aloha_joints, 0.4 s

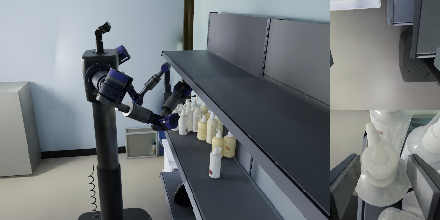R joints 149 -103 -120 -57 50 76 -37, 414 244 158, -1 71 -70, 100 1 0, 40. L joints 59 82 -92 -109 -13 139 -18, 408 470 97, -1 -1 -100, -3 -100 1, 90. Camera 85 -1766 870, 13 93 -34, 99 -14 0
[1.035, 1.436, -1.600, -1.898, -0.230, 2.434, -0.317, 1.00, 2.607, -1.789, -2.091, -1.000, 0.878, 1.328, -0.640, 0.45]

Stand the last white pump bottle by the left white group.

[1.035, 1.436, -1.600, -1.898, -0.230, 2.434, -0.317, 1.00, 2.603, -1.767, -2.082, -1.054, 0.883, 1.364, -0.621, 0.45]
